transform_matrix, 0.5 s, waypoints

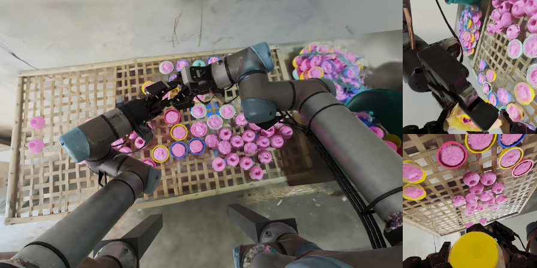R 538 59 239, -2 87 -50, -96 13 25, 69. L 541 44 244, 58 -74 -35, -21 28 -94, 69. Camera 262 -2 800, 24 -6 -97, -10 -99 4
right matrix: -0.282 -0.959 -0.017 0.538 -0.485 0.127 0.865 0.059 -0.828 0.252 -0.501 0.239; gripper: 0.069
left matrix: -0.788 -0.214 0.578 0.541 -0.616 0.275 -0.738 0.044 -0.001 -0.937 -0.349 0.244; gripper: 0.069

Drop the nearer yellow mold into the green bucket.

right matrix: -0.283 -0.959 -0.020 0.542 -0.486 0.126 0.865 0.051 -0.827 0.254 -0.502 0.233; gripper: 0.029
left matrix: -0.787 -0.215 0.578 0.533 -0.617 0.271 -0.739 0.052 0.002 -0.938 -0.346 0.249; gripper: 0.086
